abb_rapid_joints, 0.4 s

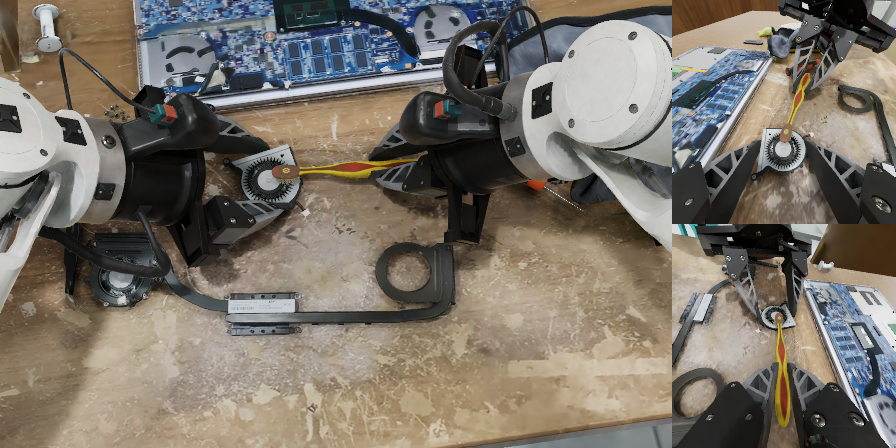R joints -60 -52 51 -89 -2 23 54, 474 -86 23, 29 59 -75, 96 -20 21, 12. L joints 53 -64 -48 -69 -7 18 -59, 488 15 10, 13 -75 -65, -98 -17 0, 53. Camera 106 19 790, 39 -7 -92, -17 -99 0
T_ROB_R: MoveAbsJ [-60.2,-51.9,50.8,-88.6,-1.6,23.4,54.1], vmax, fine, tool0;
T_ROB_R: g_MoveTo 12.3;
T_ROB_L: MoveAbsJ [53.4,-63.5,-47.6,-69.4,-6.7,17.7,-59.2], vmax, fine, tool0;
T_ROB_L: g_MoveTo 52.7;

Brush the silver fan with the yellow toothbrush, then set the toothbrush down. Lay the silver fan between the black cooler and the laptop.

T_ROB_R: MoveAbsJ [-58.5,-55.9,48.1,-89.6,-4.1,28.7,52.9], vmax, fine, tool0;
T_ROB_R: g_MoveTo 0.0;
T_ROB_L: g_MoveTo 36.5;
